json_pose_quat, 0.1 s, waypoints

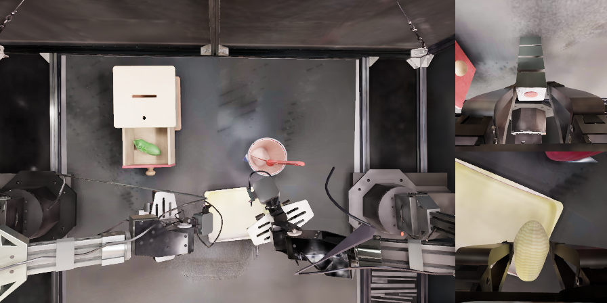R -7 -147 71, 8 2 -100, 45 -89 2, 38. L -10 165 95, -1 52 -86, -100 0 1, 35. Camera 148 0 826, 0 -4 -100, 0 -100 4
{"right": {"position": [-0.007, -0.147, 0.071], "rotation": [0.002, 0.971, 0.234, 0.043], "gripper": 0.038}, "left": {"position": [-0.010, 0.165, 0.095], "rotation": [0.186, -0.680, 0.683, 0.194], "gripper": 0.035}}

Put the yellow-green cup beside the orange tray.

{"right": {"position": [-0.009, -0.143, 0.077], "rotation": [-0.012, 0.971, 0.236, 0.042], "gripper": 0.000}, "left": {"position": [-0.010, 0.167, 0.090], "rotation": [0.193, -0.681, 0.678, 0.198], "gripper": 0.000}}
